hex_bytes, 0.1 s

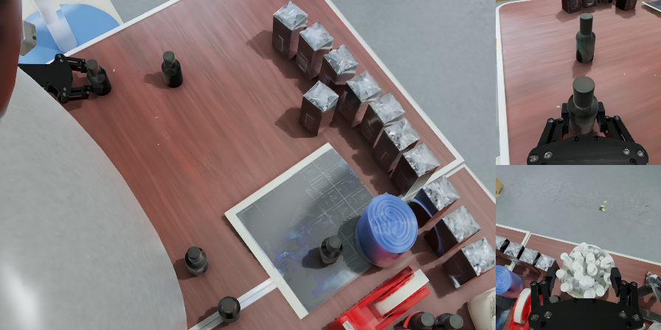R 366 659 62, 54 57 62, 74 2 -67, 69. L -285 934 552, 90 38 20, 22 0 -98, 33. Camera 974, 0 93 38, 100 0 0

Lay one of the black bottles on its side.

8008008008008008000007F18117FD7F78077EBFFF
